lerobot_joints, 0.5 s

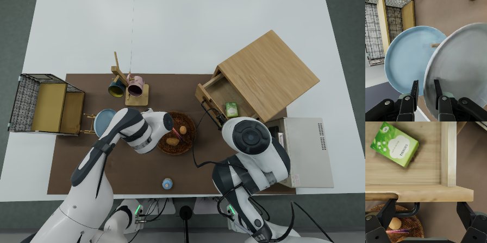R joints 14 -2 11 -106 -14 105 84, 527 -199 284, 15 -21 -97, -82 -57 0, 87. L joints -15 15 -15 -104 53 87 -37, 565 343 194, 6 82 -57, -5 -57 -82, 25. Camera 465 13 868, 16 -1 -99, -1 -100 1
{"right_j1.pos": 13.7, "right_j2.pos": -2.0, "right_j3.pos": 10.6, "right_j4.pos": -105.6, "right_j5.pos": -14.3, "right_j6.pos": 104.6, "right_j7.pos": 84.5, "right_grip.pos": 100, "left_j1.pos": -15.2, "left_j2.pos": 15.4, "left_j3.pos": -15.5, "left_j4.pos": -104.1, "left_j5.pos": 53.0, "left_j6.pos": 87.5, "left_j7.pos": -36.7, "left_grip.pos": 29}

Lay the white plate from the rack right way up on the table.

{"right_j1.pos": 13.7, "right_j2.pos": -2.0, "right_j3.pos": 10.6, "right_j4.pos": -105.6, "right_j5.pos": -14.3, "right_j6.pos": 104.3, "right_j7.pos": 84.5, "right_grip.pos": 100, "left_j1.pos": -15.3, "left_j2.pos": 14.0, "left_j3.pos": -15.6, "left_j4.pos": -102.9, "left_j5.pos": 52.8, "left_j6.pos": 86.0, "left_j7.pos": -34.3, "left_grip.pos": 0}
